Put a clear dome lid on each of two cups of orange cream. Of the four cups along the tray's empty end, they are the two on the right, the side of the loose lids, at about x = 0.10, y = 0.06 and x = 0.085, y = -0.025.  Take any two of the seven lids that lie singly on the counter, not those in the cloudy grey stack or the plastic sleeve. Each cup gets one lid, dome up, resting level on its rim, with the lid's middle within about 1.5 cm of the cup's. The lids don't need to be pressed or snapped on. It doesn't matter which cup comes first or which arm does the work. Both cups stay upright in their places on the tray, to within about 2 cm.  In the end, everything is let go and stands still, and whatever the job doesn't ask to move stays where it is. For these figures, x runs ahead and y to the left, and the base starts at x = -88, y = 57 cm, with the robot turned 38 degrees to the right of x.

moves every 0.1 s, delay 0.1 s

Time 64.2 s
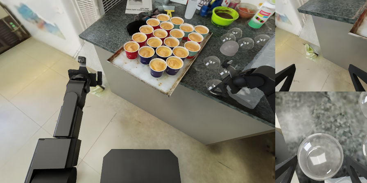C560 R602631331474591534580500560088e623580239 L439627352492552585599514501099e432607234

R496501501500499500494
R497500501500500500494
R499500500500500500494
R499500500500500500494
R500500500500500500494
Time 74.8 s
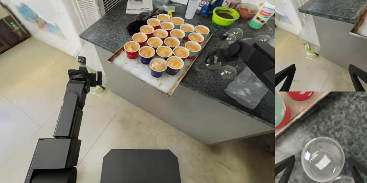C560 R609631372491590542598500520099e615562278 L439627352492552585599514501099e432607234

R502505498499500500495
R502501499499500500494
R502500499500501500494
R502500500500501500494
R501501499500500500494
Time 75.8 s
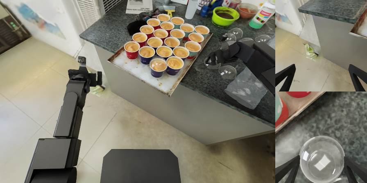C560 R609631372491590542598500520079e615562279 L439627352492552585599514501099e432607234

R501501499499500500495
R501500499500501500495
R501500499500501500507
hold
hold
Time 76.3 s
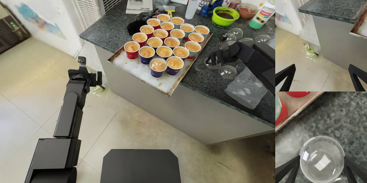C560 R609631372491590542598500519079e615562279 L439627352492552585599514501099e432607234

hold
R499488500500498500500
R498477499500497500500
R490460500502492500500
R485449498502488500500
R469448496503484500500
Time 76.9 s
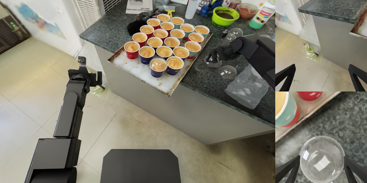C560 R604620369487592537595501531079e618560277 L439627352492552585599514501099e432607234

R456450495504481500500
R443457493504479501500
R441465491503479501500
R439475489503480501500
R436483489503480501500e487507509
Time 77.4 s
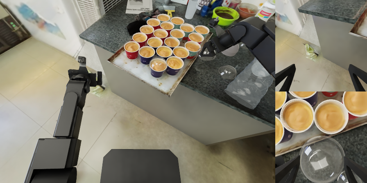C560 R583606365477591533582500557079e619559276 L439627352492552585599514501099e432607234

R428492488502478501500
R425499487501478502500
R440508488501484500500
R453511492501489500500
R471512494501493501500
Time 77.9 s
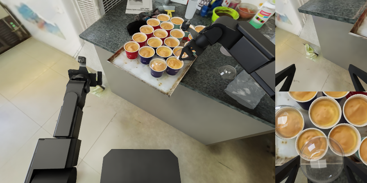C560 R554607360467591526562500578079e612563281 L439627352492552585599514501099e432607234

R483514496500496500500
R494510497
R496508497
R497506498
R497506498
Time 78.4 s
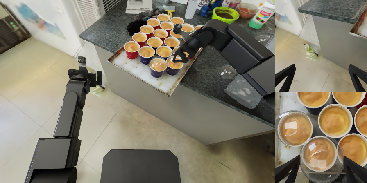C560 R550609360466591526559499580079e609564283 L439627352492552585599514501099e432607234

R497505498
R497505498
R498505498
R499503499
hold
hold
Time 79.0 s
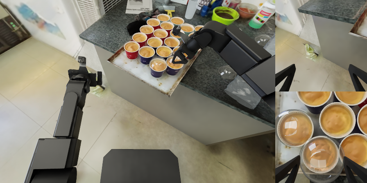C560 R549610359466591525559500581079e609565283 L439627352492552585599514501099e432607234

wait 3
R500503499
R501505498
R500508497
R501507497
R501506499
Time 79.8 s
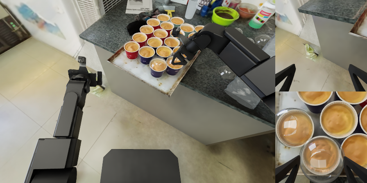C560 R549612359466591525559500581079e608565282 L439627352492552585599514501099e432607234

R500506500
R501507499
R500505499
R500502499
hold
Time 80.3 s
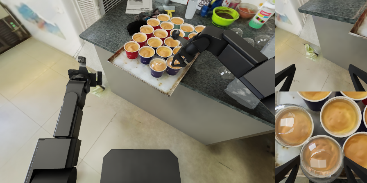C560 R549614359466591525559500581079e608566282 L439627352492552585599514501099e432607234

hold
hold
R500500500500500501522
R500500500500500501522
R500500500500501500515
hold
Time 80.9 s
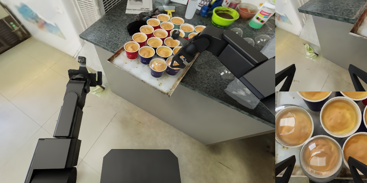C560 R550615359466591525559500581099e608566282 L439627352492552585599514501099e432607234

hold
R499498500
hold
R501485499
R503471497
R510451494
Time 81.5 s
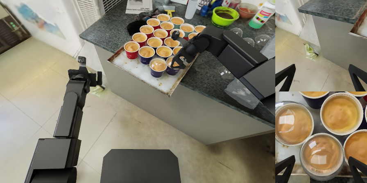C560 R548611356466591522559503581099e611564280 L439627352492552585599514501099e432607234

R523441491503500501500
R532445493504501500500
R529454493505501500500e532470489
R516473495503500500500e520477494
R511485499503499497500
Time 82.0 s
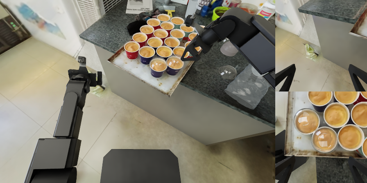C560 R558594351466591524560501580099e618559277 L439627352492552585599514501099e432607234

R503493502
R501494501
R502493502
R501493502
R501494502
R501496501
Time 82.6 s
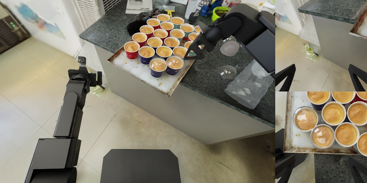C560 R558593352466591525559500581099e620557277 L439627352492552585599514501099e432607234

R502499500
R502499500
R502499500
R502499500
R502499500
R502500500
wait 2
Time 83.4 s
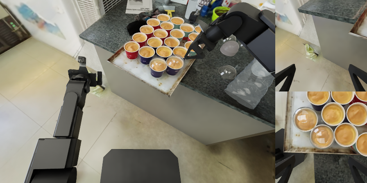C560 R558593352466591525559500581099e620557277 L439627352492552585599514501099e432607234

hold
hold
hold
hold
hold
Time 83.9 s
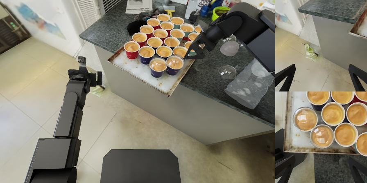C560 R558593352466591525559500581099e620557277 L439627352492552585599514501099e432607234

hold
hold
hold
hold
hold
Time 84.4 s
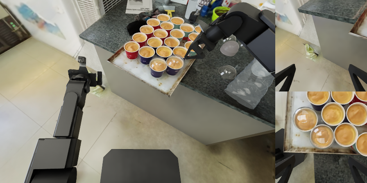C560 R558593352466591525559500581099e620557277 L439627352492552585599514501099e432607234

done
